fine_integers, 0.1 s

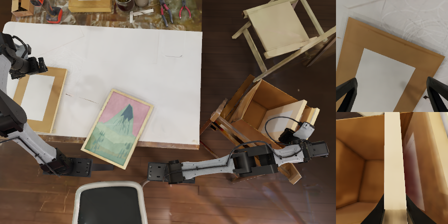R 221 -776 -22, 65 -20 -74, -44 -89 -15, 18. L 411 417 96, 19 10 -98, 31 -95 -4, 98. Camera 20 -223 1039, 24 2 -97, 6 -100 -1
22127,-77619,-2187,28064,-7421,11292,1846,41113,41718,9614,-30223,-4719,-3089,9782

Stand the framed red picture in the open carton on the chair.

22160,-77715,-2682,28067,-7050,11100,0,40944,41610,9338,-30266,-4641,-2946,9820
